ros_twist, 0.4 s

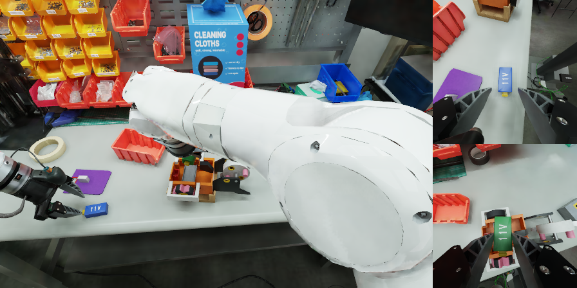R 536 43 155, 40 -12 -91, -34 -94 -3, 31. L 476 364 55, 4 -47 -88, -100 -10 1, 47. Camera 96 17 658, 68 -8 -73, -12 -99 0

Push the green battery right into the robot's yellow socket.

right_twist: {linear: {x: 0.006, y: 0.009, z: -0.059}, angular: {x: -0.05, y: -0.06, z: 0.21}}
right_gripper: {position: 0.000}
left_twist: {linear: {x: 0.000, y: 0.000, z: 0.000}, angular: {x: 0.00, y: 0.00, z: 0.00}}
left_gripper: {position: 0.048}
